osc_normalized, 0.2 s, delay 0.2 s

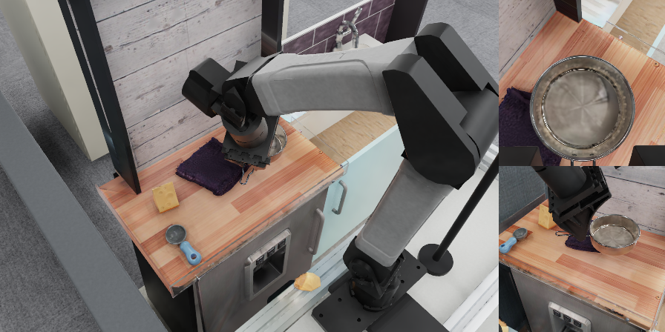R 284 20 79, 34 -42 -84, -81 -58 -5, 18. Camera -122 342 706, 50 -39 -77, -62 -78 0

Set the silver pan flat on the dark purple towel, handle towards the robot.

[0.036, 0.035, -0.018, 0.017, 0.000, 0.319, 1.00]
